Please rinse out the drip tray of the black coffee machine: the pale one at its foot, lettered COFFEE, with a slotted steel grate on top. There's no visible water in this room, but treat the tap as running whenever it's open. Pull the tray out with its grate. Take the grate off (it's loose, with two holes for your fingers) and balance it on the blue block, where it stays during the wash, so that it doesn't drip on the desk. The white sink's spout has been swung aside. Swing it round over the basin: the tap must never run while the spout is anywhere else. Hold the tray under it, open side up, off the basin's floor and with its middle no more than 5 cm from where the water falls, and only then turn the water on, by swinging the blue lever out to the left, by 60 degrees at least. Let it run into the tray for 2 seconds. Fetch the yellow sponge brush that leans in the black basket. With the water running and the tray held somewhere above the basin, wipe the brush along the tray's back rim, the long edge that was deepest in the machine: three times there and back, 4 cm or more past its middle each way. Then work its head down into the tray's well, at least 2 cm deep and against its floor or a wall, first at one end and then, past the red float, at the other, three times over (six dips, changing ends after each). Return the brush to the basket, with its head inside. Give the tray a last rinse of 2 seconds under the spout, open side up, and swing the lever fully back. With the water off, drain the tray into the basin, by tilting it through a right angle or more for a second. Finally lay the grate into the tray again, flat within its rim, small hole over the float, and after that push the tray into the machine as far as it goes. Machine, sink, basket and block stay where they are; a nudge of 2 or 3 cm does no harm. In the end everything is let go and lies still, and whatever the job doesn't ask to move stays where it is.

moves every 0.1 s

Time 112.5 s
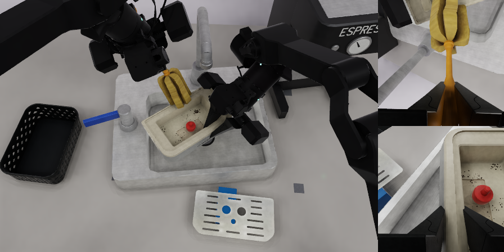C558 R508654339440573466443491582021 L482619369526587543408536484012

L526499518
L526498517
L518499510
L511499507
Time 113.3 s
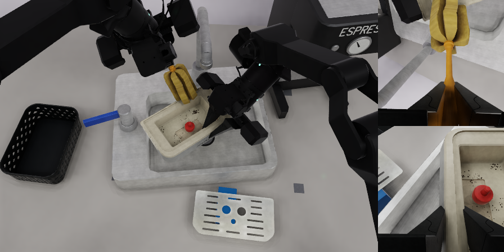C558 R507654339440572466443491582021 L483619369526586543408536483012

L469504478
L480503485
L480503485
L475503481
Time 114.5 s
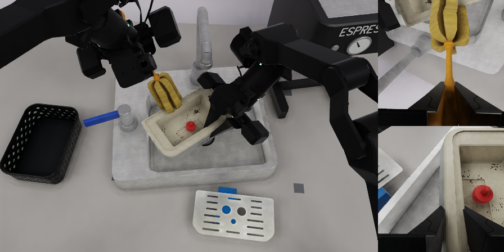C558 R508654339440573466443491582021 L478620366526586543408536484012

L521498513
L521497513
L527498517
L526497517
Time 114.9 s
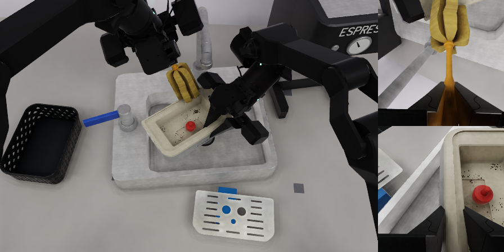C558 R507654339440572466443491582021 L487619372526587543408536484012

L517498511
L511499507
L495500496
L481501486
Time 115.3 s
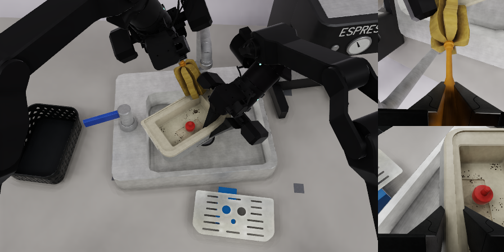C558 R507654339440572466443491582021 L489619373526586543408536483012

L473502480
L470503478
L469504478
L480503486
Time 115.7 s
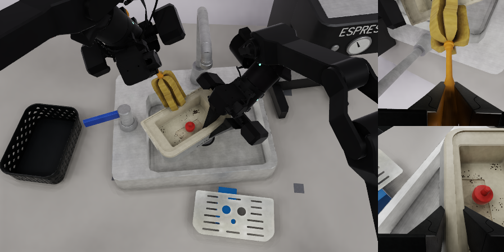C558 R507654339440572466443491582021 L477620365526586543408536483012

L481503485
L475503481
L475503482
L483502488
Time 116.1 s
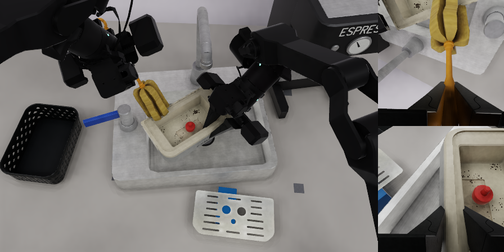C558 R507654339440573466443491582021 L468620360526586543408536483012

L491501491
L507500503
L520499513
L529497519
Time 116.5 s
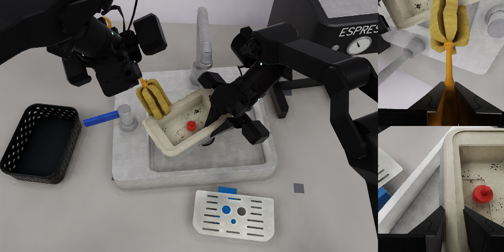C558 R508654339440573467443491582021 L472620362526586543408536484012

L530497521
L531497521
L521499513
L521498513
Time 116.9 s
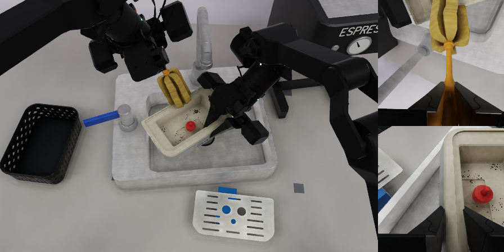C558 R507654339440573466443491582021 L482619369526587543408536484012

L526498518
L526497517
L517499511
L511499507
